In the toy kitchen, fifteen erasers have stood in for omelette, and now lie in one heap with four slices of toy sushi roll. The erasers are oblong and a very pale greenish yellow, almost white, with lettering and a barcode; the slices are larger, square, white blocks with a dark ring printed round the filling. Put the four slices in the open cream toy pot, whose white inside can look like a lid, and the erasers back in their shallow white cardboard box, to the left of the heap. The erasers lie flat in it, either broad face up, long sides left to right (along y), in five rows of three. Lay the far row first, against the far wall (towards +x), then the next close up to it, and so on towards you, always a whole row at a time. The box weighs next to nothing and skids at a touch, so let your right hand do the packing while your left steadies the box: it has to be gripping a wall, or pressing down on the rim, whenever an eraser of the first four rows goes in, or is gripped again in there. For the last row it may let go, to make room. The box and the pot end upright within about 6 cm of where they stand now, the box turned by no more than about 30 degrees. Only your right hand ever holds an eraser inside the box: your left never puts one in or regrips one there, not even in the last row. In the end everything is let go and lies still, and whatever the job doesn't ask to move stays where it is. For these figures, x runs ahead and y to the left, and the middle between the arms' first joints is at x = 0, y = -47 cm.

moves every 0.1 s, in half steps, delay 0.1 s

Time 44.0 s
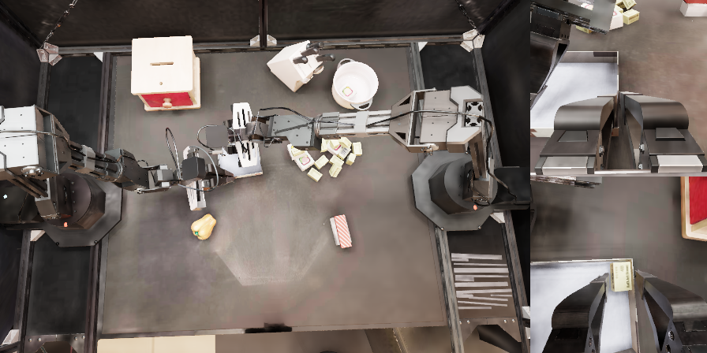C577 R473718327439578516487470594026 L481718302590542513485501599001

R552430490496512500500
R571428481490522494500
R579442470488526489500
R582460460490522490500
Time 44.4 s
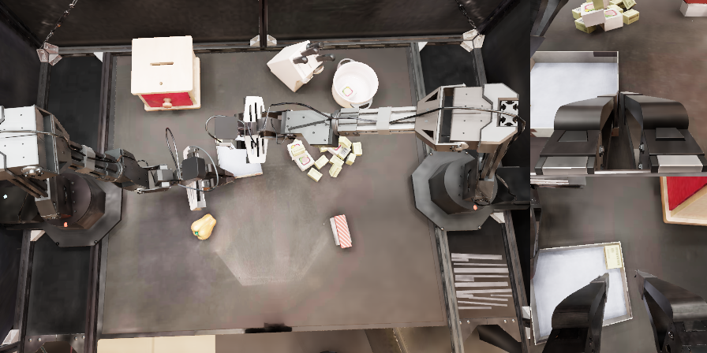C577 R482708327442579519497474597026 L481718302590542513485501599001

R576474457490518490500
R576484461490518492500
R580494464488522491500
R578500463490520492500
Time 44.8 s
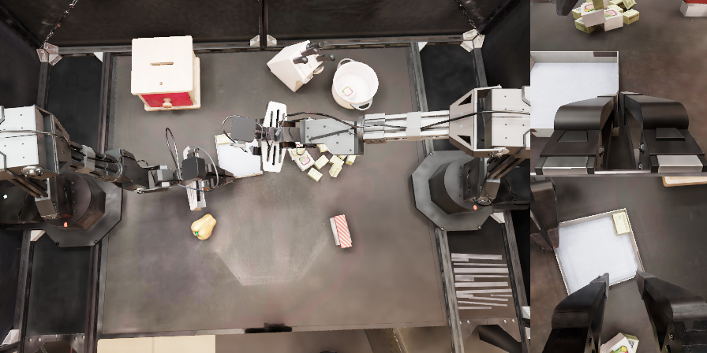C577 R493704321448583521509480598026 L481718302590542513485501599001

R578502463490520494500
R582504462490522496500
R578504463490520496500
R578504463490518496500
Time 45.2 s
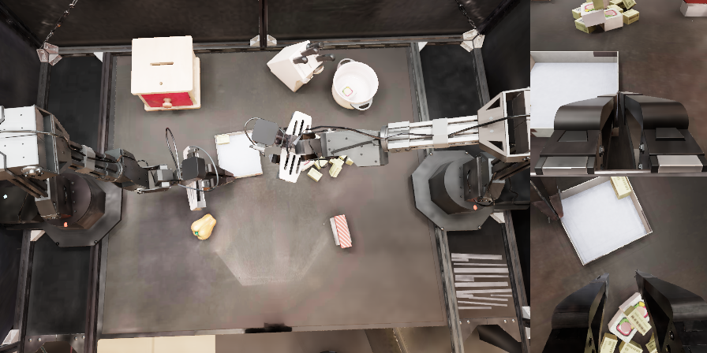C577 R507704315454586523526488596026 L481718302590542513485501599001

R582504464490520498500
R580508466490520498500
R580510466490520498500
R580512466490520500500
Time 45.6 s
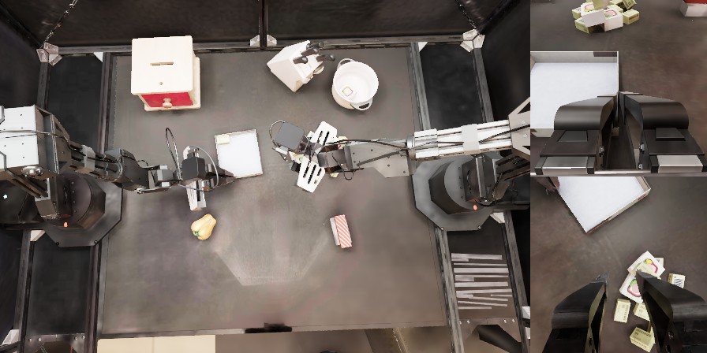C577 R519704309457587523540496592026 L481718302590542513485501599001

R573512469492518500500
R553512478496510498500
R543524486498508496500
R535534490498508498500
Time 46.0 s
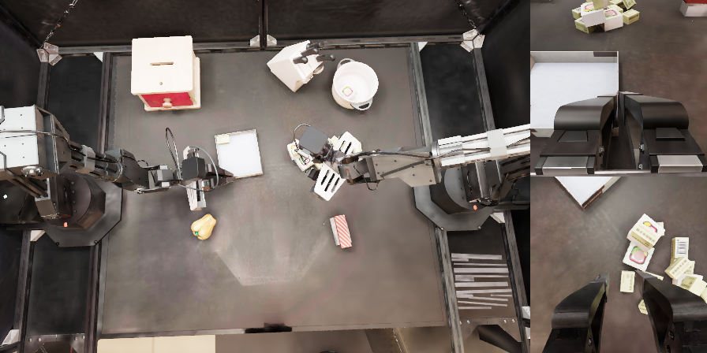C577 R528704305458588523550502587026 L481718302590542513485501599001

R533536489498506498500
R526532491498504498500
R524528493500504498500
R522526495
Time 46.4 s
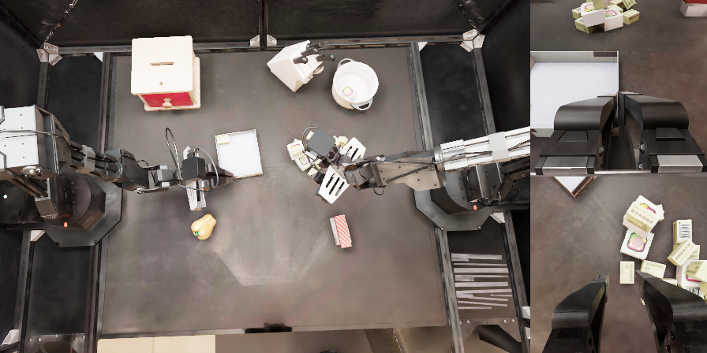C577 R532708303458588523555505583026 L481718302590542513485501599001

R522526493500500496500
R522526493500502496500
R522526495
R520524495500500496500
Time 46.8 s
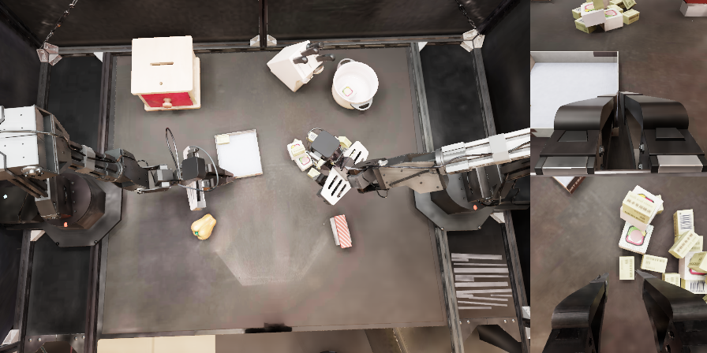C577 R533710302457587523558507581026 L481718302590542513485501599001

R518520497
R514518499502498494500
R514516499502498494500
R514516499502498494500
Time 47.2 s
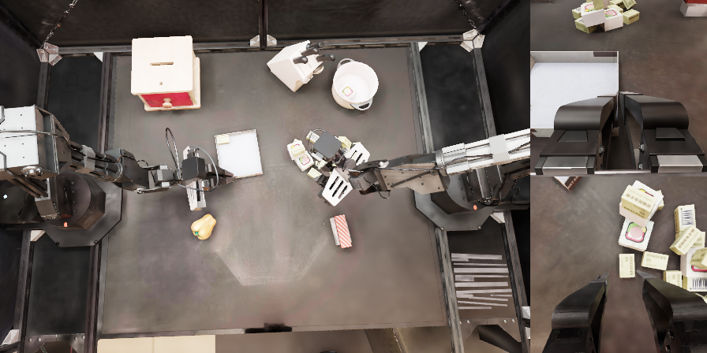C577 R534711302457587523559508581026 L481718302590542513485501599001

R514516499502498494500
R510512498502498494500
R508510500
R506506502
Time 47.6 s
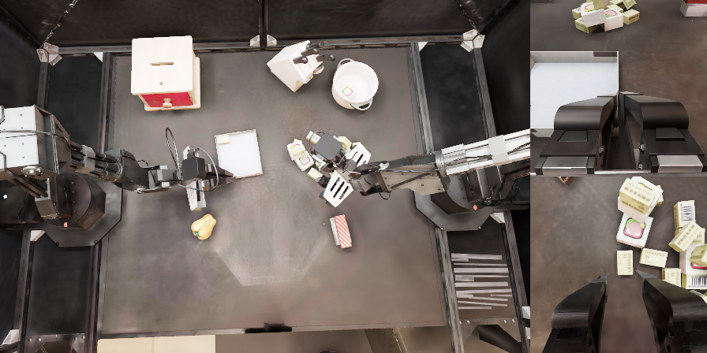C577 R535712302458588523558506581026 L481718302590542513485501599001

hold
hold
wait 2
R492506506504502504500
R486512509508506508500
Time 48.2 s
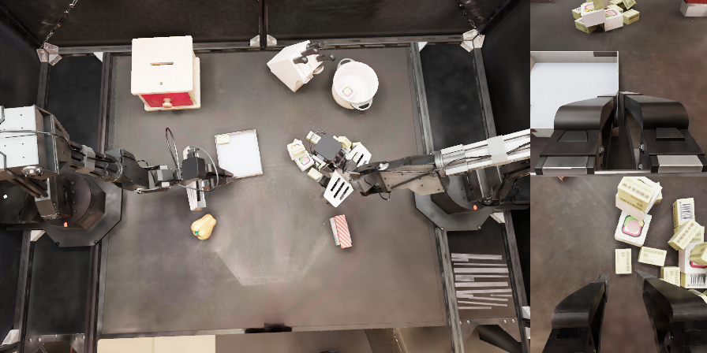C577 R536713302459588524559505581026 L481718302590542513485501599001

R486512507508504508500
R490512502506498502500
R494514500
R496508500
